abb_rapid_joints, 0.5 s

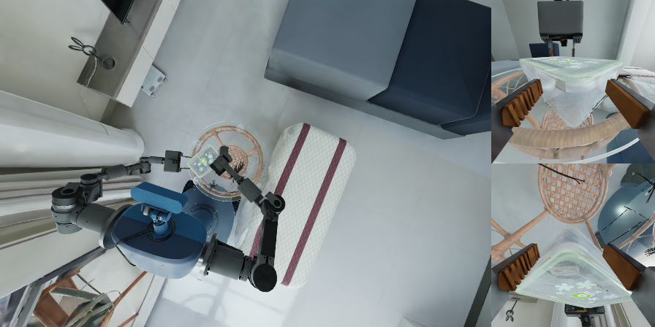R joints 22 96 -56 -101 -67 -42, 371 -38 65, -6 25 -97, -97 -22 0, 68. L joints 21 57 -51 -13 -68 -19, 284 151 53, 23 -97 1, -97 -23 0, 65. Camera 359 -211 1168, 3 1 -100, 32 -95 0
T_ROB_R: MoveAbsJ [21.9,96.2,-55.7,-101.3,-67.4,-41.9], vmax, fine, tool0;
T_ROB_R: g_MoveTo 67.5;
T_ROB_L: MoveAbsJ [20.9,56.8,-51.1,-13.5,-67.5,-18.6], vmax, fine, tool0;
T_ROB_L: g_MoveTo 65.3;

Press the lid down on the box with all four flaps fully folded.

T_ROB_R: MoveAbsJ [21.9,96.4,-55.3,-101.6,-67.4,-41.8], vmax, fine, tool0;
T_ROB_R: g_MoveTo 59.0;
T_ROB_L: MoveAbsJ [21.1,57.1,-51.0,-13.8,-67.5,-18.2], vmax, fine, tool0;
T_ROB_L: g_MoveTo 56.6;
